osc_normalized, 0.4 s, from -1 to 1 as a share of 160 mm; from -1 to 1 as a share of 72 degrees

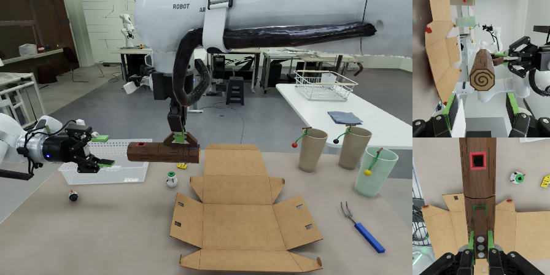R 422 68 264, 0 0 -100, 100 -3 0, 16. L 424 266 210, -2 -100 0, 0 0 100, 72. Camera -99 -21 540, 88 4 -47, 5 -100 1

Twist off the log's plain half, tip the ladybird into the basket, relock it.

[0.000, 0.000, 0.000, 0.000, 0.000, 0.000, 1.00, 0.006, -0.203, -0.004, -0.017, -0.002, -0.002, -0.64]
